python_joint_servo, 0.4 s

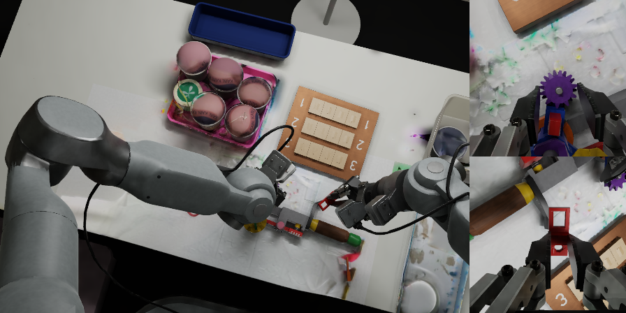R joints -13 44 -61 84 -20 16 -41, 376 -113 89, -1 42 -91, 60 73 33, 18. L joints 6 -67 85 -86 -107 15 -43, 381 23 37, 25 -11 -96, -45 -89 -1, 35. Camera 142 42 1317, 22 6 -97, 26 -97 0
right.servo_j([-0.235, 0.768, -1.059, 1.459, -0.351, 0.287, -0.715])
right.gripper.move(0.018)
left.servo_j([0.108, -1.174, 1.489, -1.494, -1.863, 0.260, -0.757])
left.gripper.move(0.035)

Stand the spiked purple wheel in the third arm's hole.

right.gripper.move(0.000)
left.servo_j([0.106, -1.171, 1.488, -1.501, -1.864, 0.260, -0.760])
left.gripper.move(0.050)
